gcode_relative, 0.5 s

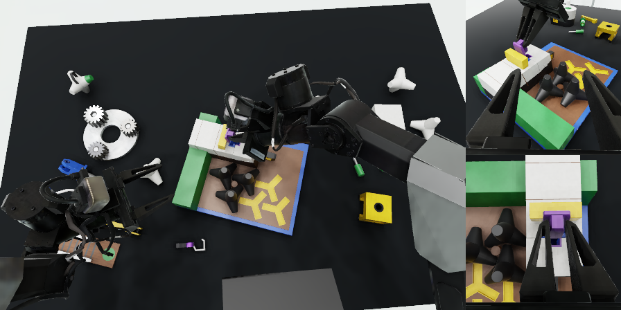R 453 22 121, 25 67 -70, 94 -33 3, 12. L 346 162 178, 37 -92 -10, -93 -37 -3, 53. Camera 230 41 677, 30 -2 -95, -7 -100 0

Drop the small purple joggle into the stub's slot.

T1 G91 G1 X0.7 Y-2.7 Z-3.5 A0.1 B0.2 C0.6 S0.0
T2 G91 G1 X0.0 Y0.0 Z0.0 A0.0 B0.0 C0.0 S53.4
